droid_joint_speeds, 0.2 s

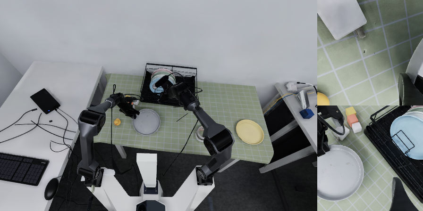R joints 32 93 -89 -4 54 -13, 381 -83 316, 52 27 -81, 66 -73 19, 33. L joints -14 118 -77 -27 51 19, 366 110 75, -4 -35 -94, -37 -87 34, 5. Camera -191 -24 1073, 54 -3 -84, -1 -100 2

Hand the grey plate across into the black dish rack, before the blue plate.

[0.00, 0.00, 0.00, 0.00, 0.00, 0.00, 0.68, -0.06, -0.45, 0.20, -0.03, -0.34, 0.16, 1.00]
